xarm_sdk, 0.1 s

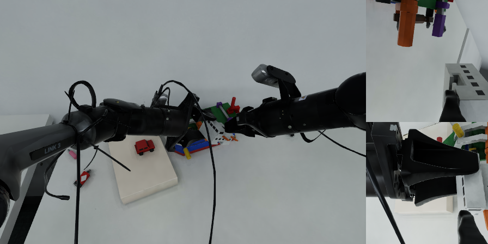R 351 -68 233, 42 61 -67, 35 -79 -50, 30. L 396 -9 189, 34 -79 -51, 30 -42 86, 43. Camera 37 36 585, 68 1 -73, -1 -100 -3
right.set_servo_cartesian([350.7, -67.6, 233.2, -143.0, -33.1, 1.7])
right.set_gripper_position(258)
left.set_servo_cartesian([396.3, -9.2, 188.7, 120.5, 5.3, 26.3])
left.set_gripper_position(365)

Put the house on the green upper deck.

right.set_servo_cartesian([356.1, -60.0, 224.8, -143.0, -33.1, 1.7])
right.set_gripper_position(260)
left.set_servo_cartesian([396.2, -9.3, 188.7, 120.5, 5.3, 26.3])
left.set_gripper_position(0)
